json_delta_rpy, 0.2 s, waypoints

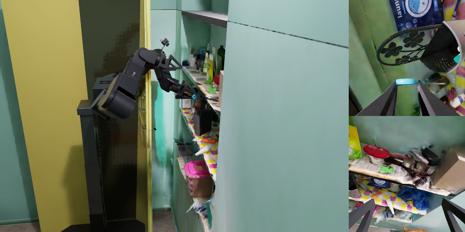R 345 -303 459, 93 0 -37, 10 -96 27, 99. L 486 4 229, 89 -12 -43, -40 22 -89, 29. Camera 128 -1757 758, 13 93 -34, 99 -14 0

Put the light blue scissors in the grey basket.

{"left": {"position": {"x": 1.8, "y": -2.9, "z": 9.9}, "rotation": {"roll": -9.6, "pitch": -2.2, "yaw": 0.7}, "grip": 0.00}}
